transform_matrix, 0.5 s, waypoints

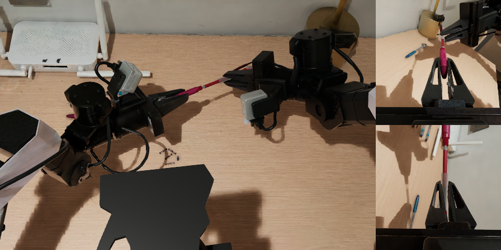R 413 -146 161, 48 75 -45, 56 14 82, 8. L 384 -48 166, 36 -93 -8, -84 -36 40, 10. Camera -11 7 851, 44 -8 -90, -13 -99 3
right matrix: -0.676 0.559 0.480 0.413 0.646 0.136 0.752 -0.146 0.355 0.818 -0.452 0.161; gripper: 0.008
left matrix: 0.402 -0.842 0.361 0.384 0.076 -0.362 -0.929 -0.048 0.913 0.401 -0.082 0.166; gripper: 0.010

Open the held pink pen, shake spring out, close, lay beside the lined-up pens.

right matrix: -0.674 0.562 0.479 0.413 0.646 0.134 0.751 -0.146 0.358 0.816 -0.454 0.161; gripper: 0.000
left matrix: 0.404 -0.841 0.359 0.388 0.076 -0.360 -0.930 -0.061 0.912 0.403 -0.082 0.164; gripper: 0.000
